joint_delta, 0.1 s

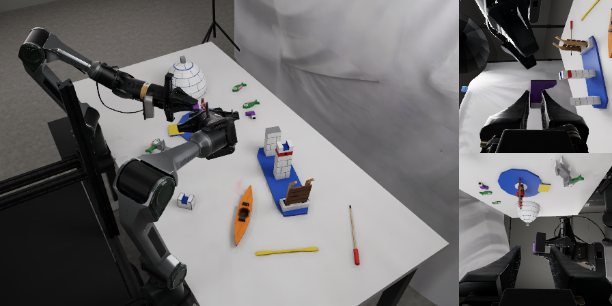R joints 9 83 -60 68 49 90, 265 -4 288, 19 86 -47, -98 21 -1, 39. L joints -26 69 -25 36 -38 63, 265 70 282, 66 -75 -10, -6 8 -100, 16. Camera -127 -825 1009, 36 63 -69, 86 -50 0

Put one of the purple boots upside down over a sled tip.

R517498505515490565499 L500500500500500500485
